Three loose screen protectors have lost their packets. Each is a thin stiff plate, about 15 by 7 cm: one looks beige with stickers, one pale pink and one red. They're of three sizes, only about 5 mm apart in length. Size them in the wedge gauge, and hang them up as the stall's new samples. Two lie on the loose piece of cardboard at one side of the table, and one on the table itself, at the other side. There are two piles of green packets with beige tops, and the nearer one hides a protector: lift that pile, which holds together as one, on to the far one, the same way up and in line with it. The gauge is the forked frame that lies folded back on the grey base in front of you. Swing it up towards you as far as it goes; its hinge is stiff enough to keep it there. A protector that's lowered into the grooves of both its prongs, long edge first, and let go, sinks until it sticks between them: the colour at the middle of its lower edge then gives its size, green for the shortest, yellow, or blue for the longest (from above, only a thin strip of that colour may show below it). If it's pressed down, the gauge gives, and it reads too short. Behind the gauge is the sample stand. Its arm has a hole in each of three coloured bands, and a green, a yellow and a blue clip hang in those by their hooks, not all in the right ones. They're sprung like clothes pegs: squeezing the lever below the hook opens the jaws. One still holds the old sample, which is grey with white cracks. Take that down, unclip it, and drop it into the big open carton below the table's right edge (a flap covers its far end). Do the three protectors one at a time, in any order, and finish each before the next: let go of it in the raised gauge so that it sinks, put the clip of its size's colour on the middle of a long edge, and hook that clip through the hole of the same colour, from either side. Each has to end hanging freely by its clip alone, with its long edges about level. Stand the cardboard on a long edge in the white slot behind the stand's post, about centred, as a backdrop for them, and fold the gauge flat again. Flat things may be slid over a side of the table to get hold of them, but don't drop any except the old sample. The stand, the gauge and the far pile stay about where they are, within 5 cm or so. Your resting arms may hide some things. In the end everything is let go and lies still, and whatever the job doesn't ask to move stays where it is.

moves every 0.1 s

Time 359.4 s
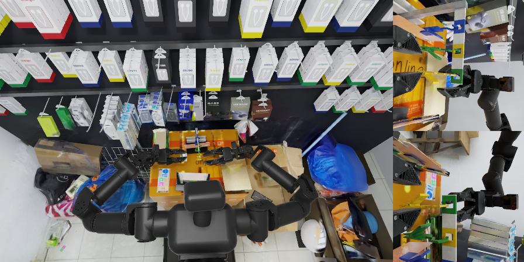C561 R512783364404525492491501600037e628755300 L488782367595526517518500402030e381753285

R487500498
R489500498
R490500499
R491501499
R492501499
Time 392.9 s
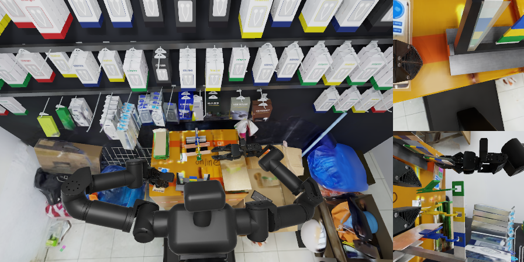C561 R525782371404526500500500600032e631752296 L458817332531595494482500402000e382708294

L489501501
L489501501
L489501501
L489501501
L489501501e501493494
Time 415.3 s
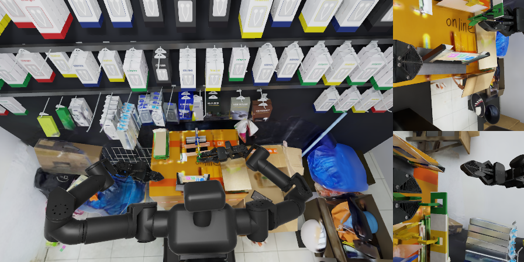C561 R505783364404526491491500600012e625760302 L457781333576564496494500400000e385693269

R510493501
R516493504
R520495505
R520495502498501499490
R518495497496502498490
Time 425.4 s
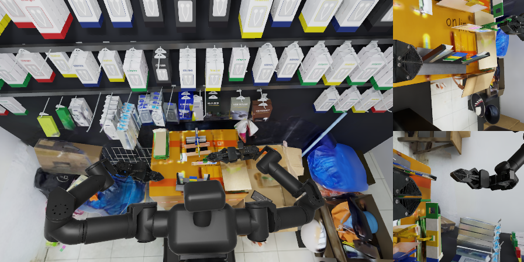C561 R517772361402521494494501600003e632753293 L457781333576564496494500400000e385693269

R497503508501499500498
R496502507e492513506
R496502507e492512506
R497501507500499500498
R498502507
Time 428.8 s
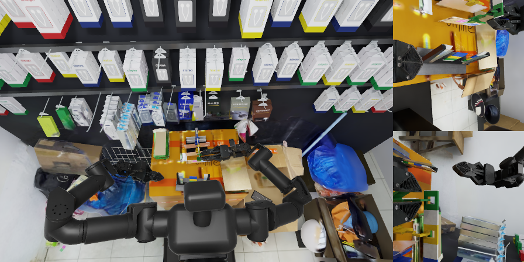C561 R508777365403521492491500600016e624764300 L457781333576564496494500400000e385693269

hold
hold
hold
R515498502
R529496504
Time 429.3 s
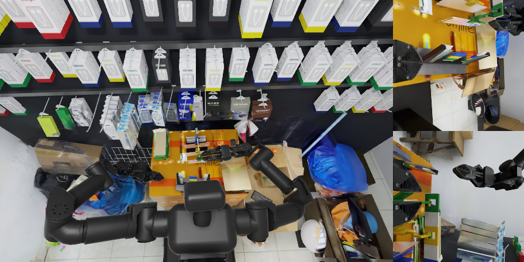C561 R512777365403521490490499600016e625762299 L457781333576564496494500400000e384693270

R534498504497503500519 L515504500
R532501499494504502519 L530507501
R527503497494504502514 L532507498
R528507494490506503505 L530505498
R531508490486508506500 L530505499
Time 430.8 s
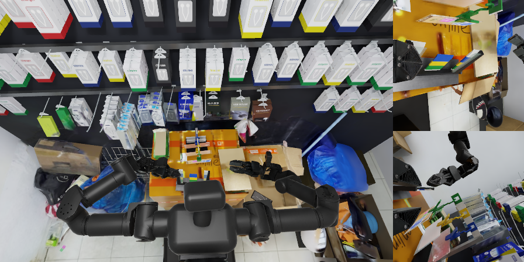C561 R551783353401498516512549586034e639727283 L480791341575565494493499400000e377733281

R522511489489505503500 L505503519501498497500
R528509489486507506500 L500511521
R522510490489505503500 L502510516
R522510489489506503500 L502511513
R529508489487508505500 L500517514
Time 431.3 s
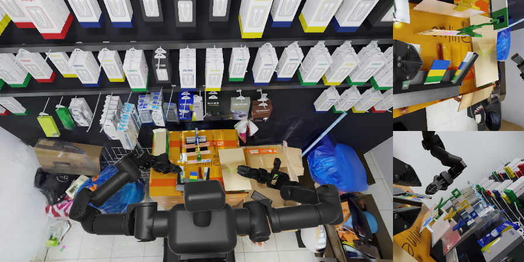C561 R563785348404492527515566574034e638720284 L481796349576565496494501400000e381751283

R521510490489505503500 L500514511
R521510490489505504500 L501516508
R528510488486508506500 L501521509
R521510490490506503500 L500517506
R520512489489506503500 L500514503
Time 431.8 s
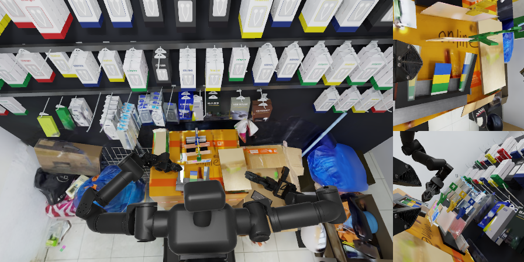C561 R574790343408490539516580558034e638716284 L481804353576565496494501400000e384758285

R526514487486508506500 L500516503
R518512489490505504500 L501512501
R516514489490505503500 L501509500
R521518487486508506500 L501511500
R522525482483509507500 L500509500
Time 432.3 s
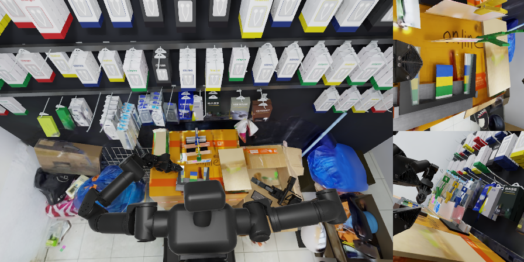C561 R584797336415491552512592537034e638718284 L481809354576565496494501400000e385761285

R520526481483509507500 L500504499
R519527480483509507500 L500502499
R518528480483509507500 L500502499
R511518488490506504500 L500502499
R509516490491505503500 L494488498
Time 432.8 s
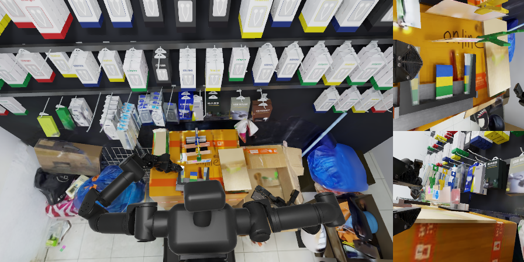C561 R592808328423496564504599512034e639723281 L481809353576564496494500400000e384760285

R512521488488507505500 L489475498
R509517489491505503500 L490478501
R498515500496503501500 L486482497
R491517509497502501500 L478480491
R492510508 L483486496
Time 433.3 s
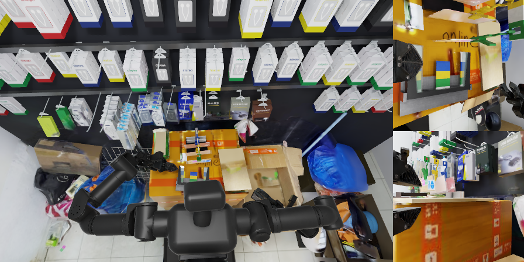C561 R592817326428500569500600500034e639728279 L473798352576564496494500400000e380746282

R498502505 L483488494
L481484491
L477485493e496407505
L485496494e501442506
L487498494
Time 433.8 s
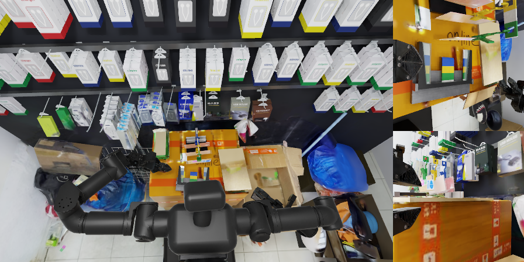C561 R592817327428500569500600500034e639729278 L465792348576564495494500400000e377719282

L490492495
L488491498
L490494498
L493495498
L494495498
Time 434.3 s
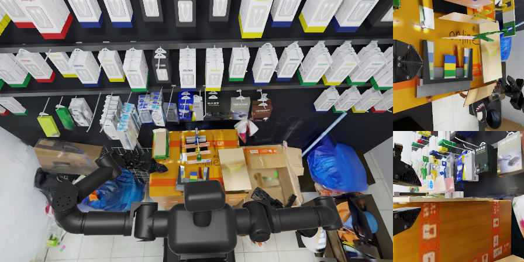C561 R592817327428500569500600500034e639729278 L461789347576564496494500400000e379710281

L494494498
L494494498
L495495498
L497497499
L499498500
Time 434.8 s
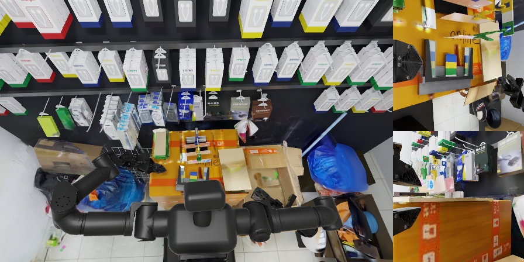C561 R592817327428500569500600500034e639729278 L459788346576565496494500400000e379706279

hold
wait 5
R497500501
R495500503
R495499504
R495499504
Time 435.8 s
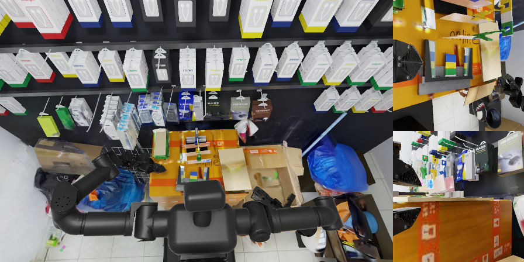C561 R590817328428500569500600500034e639729278 L459787346576565496494500400000e379706279

R494500505
R495499504
R495499504
R494499505
R495499505
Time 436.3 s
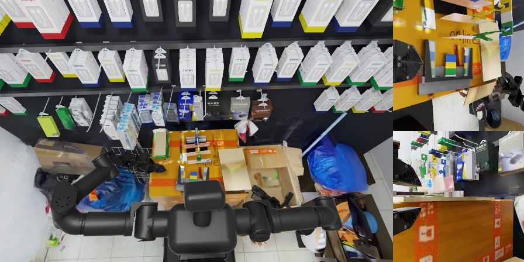C561 R588817331428500569500600500034e639729279 L459787346576565496494500400000e379706279

R495499504
R495500504
R495499504
R495499504
R494499505
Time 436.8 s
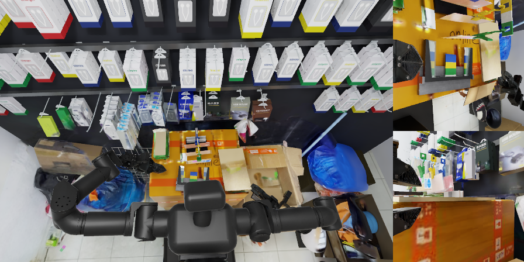C561 R586817333428500569500600500034e639729279 L459787346576565496494500400000e379706279

R495499505
R495499504
R494499504
R495499504
R497499503
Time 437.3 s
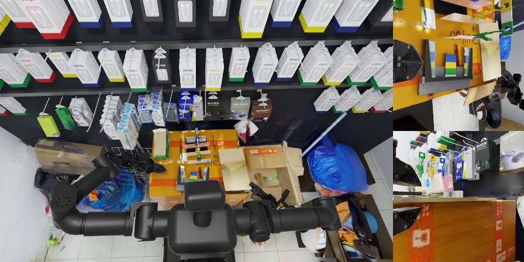C561 R584817335428500569500600500034e639730279 L459787346576565496494500400000e379706279

hold
hold
hold
hold
R500500500500500500466
R500500500500500500466
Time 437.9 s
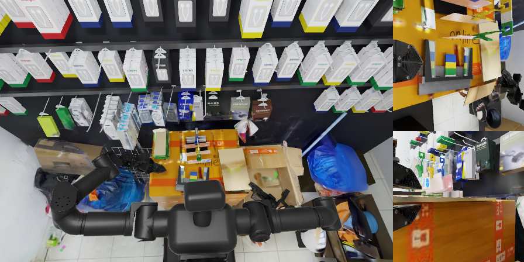C561 R584817335428500569500600500016e639730278 L459787346576565496494500400000e379706279

R500499500500500501476
R499501499500500500494
R499500499500500500494
R500500499499500500493
hold
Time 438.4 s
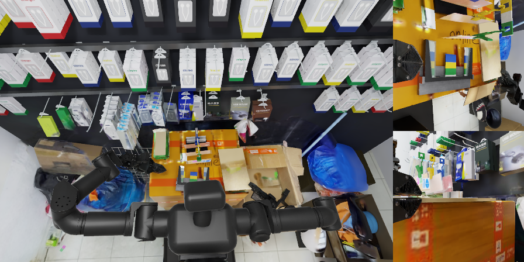C561 R584817335428500569500600500008e639729279 L459787346576565496494500400000e379706279

hold
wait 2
R501487499501499499493
R502473499502499498493
R503464501504497493493
R504463502506495489493
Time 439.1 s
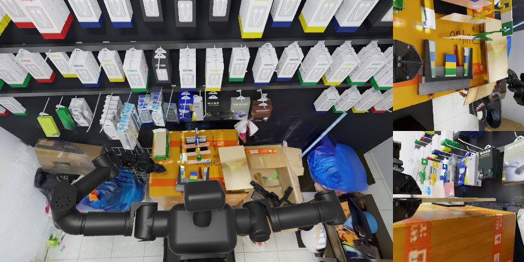C561 R584806335426502567506600504008e638717283 L459787346576564496494500400000e379706279

R504466505508493487493
R503471505509492485493
R502474506510492484493
R502475506510492484493
R502475507510492484493
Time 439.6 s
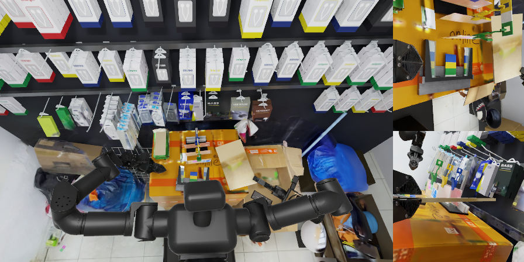C561 R585792338419513557531592523008e631697289 L459787346576564496494500400000e379706279

R503476508510493484493
R502477509511493485493
R501478509511492485493
R501480511510492484493
R501481513510492484493
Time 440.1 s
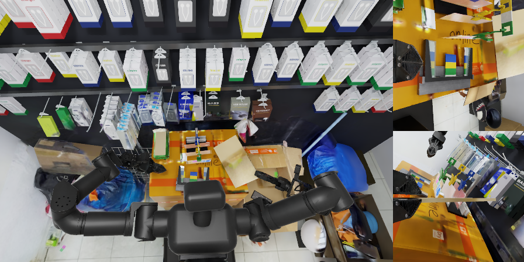C561 R586781343418528549551575543008e622682291 L459787346576564496494500400000e379706279

R499481515511492484493
R498482516511492484493
R498484517510492485493
R498485518511492485493e484483495
R497486519511492485493e485485496
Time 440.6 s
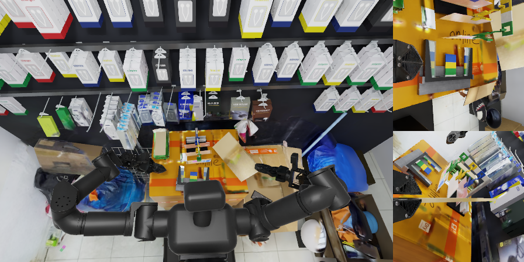C561 R585774350421543544562549561008e612672291 L459787346576564496494500400000e379706279

R497486521511492485493
R497488522511492484493
R497489522511492484493
R496491520509492485493
R497493517507493488493
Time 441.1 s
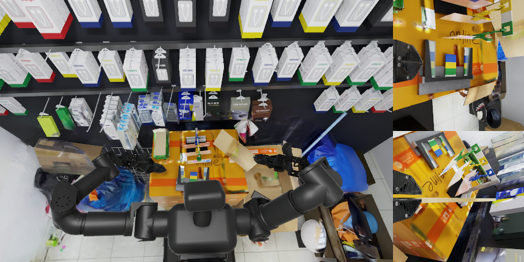C561 R584769361429557543562520576008e603666293 L459787346576564496494500400000e379706279

R497494513506494490493e492495499
R499496508504497495493e497497496
R499494508504498496493
R499496508504498495493
R498496508504497494493
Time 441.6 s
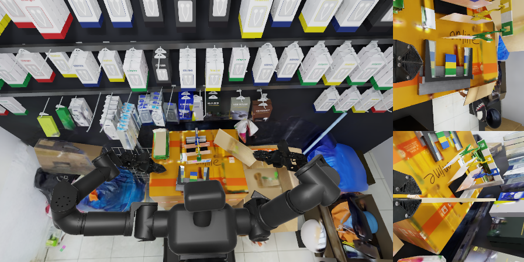C561 R583767365434561543560509580008e600664293 L459787346576564496494500400000e379706279

R499496508503497495493
R499496508503497495493
R499497508504497495493
R499498505503498497493
R500499502
